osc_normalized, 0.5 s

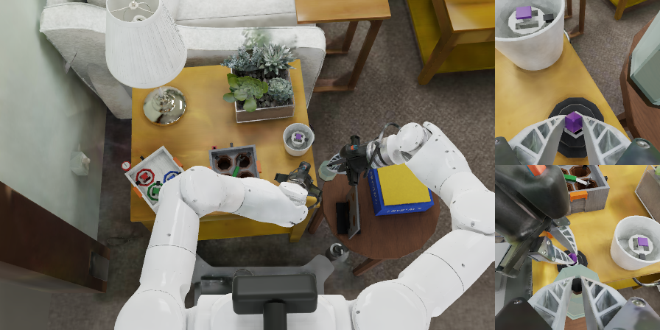R 457 -228 137, 10 63 -77, 99 -16 0, 13. L 455 -146 42, 52 -25 -82, -42 -91 0, 15. Camera -11 26 1423, 35 0 -94, -4 -100 -1

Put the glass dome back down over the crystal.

[0.000, 0.000, 0.000, 0.000, 0.000, 0.000, 0.94, -0.001, -0.002, -0.034, 0.000, 0.000, 0.000, 0.82]
